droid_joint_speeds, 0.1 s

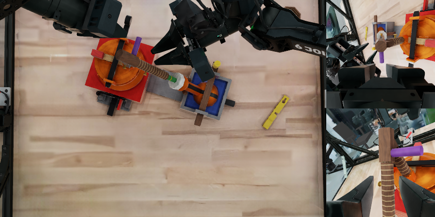R joints -30 106 66 16 -53 14, 131 17 220, -39 89 -23, 83 23 -51, 28. L joints 40 96 92 -58 34 -41, 166 97 263, -20 -69 -70, 24 65 -72, 20. Camera -4 4 865, 4 1 -100, -1 -100 -1

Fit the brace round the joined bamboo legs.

[0.13, -0.31, 0.12, -1.01, 0.47, 0.68, 0.65, 0.02, -0.67, -0.57, 0.10, -0.64, 0.21, 0.74]
